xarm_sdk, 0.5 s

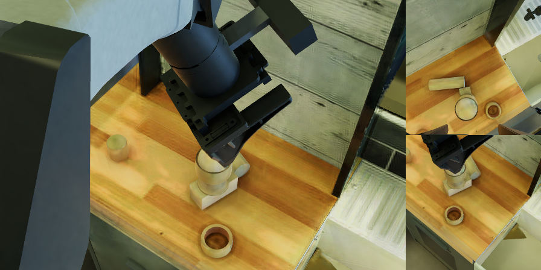R 333 72 151, 35 -22 -91, -51 -86 1, 71. Camera 16 -131 633, 51 34 -79, 56 -83 0
arm.set_servo_cartesian([333.4, 71.6, 150.6, 179.2, -24.7, -30.3])
arm.set_gripper_position(813)

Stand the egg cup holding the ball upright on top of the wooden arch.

arm.set_servo_cartesian([326.4, 74.2, 165.5, 179.4, -25.2, -30.3])
arm.set_gripper_position(809)
